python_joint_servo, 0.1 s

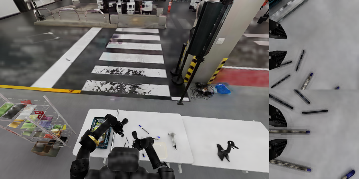R joints -15 -11 27 -99 -58 80 -46, 376 -54 51, 29 11 -95, 37 -93 0, 27. L joints -55 22 -52 -76 78 89 30, 453 108 122, 8 -9 -99, -63 -78 2, 27. Camera -56 -59 1377, 70 3 -72, 5 -100 1
right.servo_j([-0.258, -0.188, 0.475, -1.729, -1.006, 1.394, -0.804])
right.gripper.move(0.027)
left.servo_j([-0.962, 0.376, -0.914, -1.331, 1.363, 1.558, 0.517])
left.gripper.move(0.027)

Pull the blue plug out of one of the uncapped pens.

right.servo_j([-0.287, -0.237, 0.532, -1.709, -1.112, 1.334, -0.865])
right.gripper.move(0.026)
left.servo_j([-1.042, 0.323, -1.023, -1.222, 1.317, 1.555, 0.430])
left.gripper.move(0.026)
